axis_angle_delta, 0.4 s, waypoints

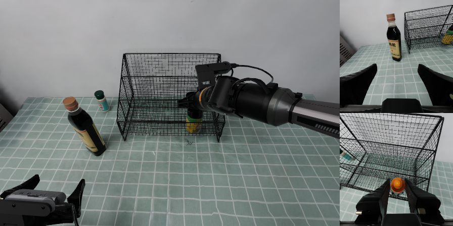R 410 -55 182, 70 12 -71, 17 -99 0, 34. L 173 293 145, 94 0 -35, -6 -99 -14, 100. Camera 10 23 553, 69 1 -73, 0 -100 -2

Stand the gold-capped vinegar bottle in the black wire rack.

right position: -0.1 0.1 0.1; rotation: -0.05 -0.72 0.70 0.8; gripper: 5.3
left position: 0.0 0.0 0.0
